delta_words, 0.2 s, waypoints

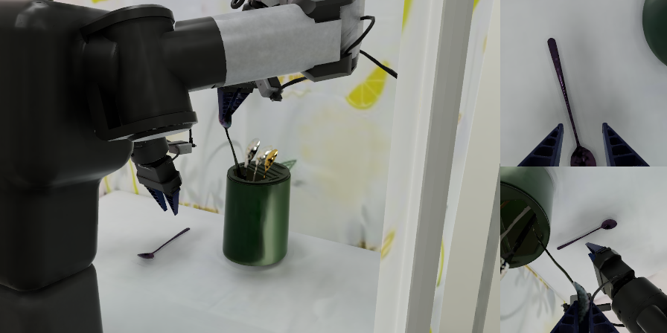R -52 285 1088, -30 94 14, -78 -16 -61, 10. L -190 533 1170, 24 94 25, 76 -2 -65, 35. Camera 634, 0 34 94, 100 0 0

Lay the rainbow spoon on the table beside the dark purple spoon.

R left 3 up 34 near 7 tipaway 2 ccw 8 tipright 1 close 10 L right 17 up 36 away 2 tipnear 1 cw 8 tipright 1 open 1
